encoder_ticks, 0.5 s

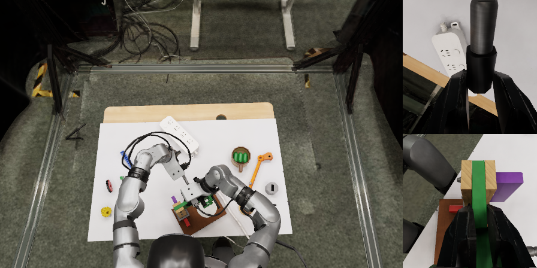R joints -61 -37 54 8 21 12 73, 226 9 196, -36 62 -69, 88 48 -3, 12. L joints -87 26 -70 64 30 -40 -54, 400 64 178, 25 -15 -96, -45 86 -25, 22. Camera 65 -42 1196, 38 0 -92, -3 -100 -1
1356,1623,2666,2138,2289,2184,2878,12,1063,2342,1255,2772,2390,1592,1439,22

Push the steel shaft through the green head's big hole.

1312,1663,2657,2206,2284,2182,2881,0,1063,2342,1255,2772,2390,1592,1439,0
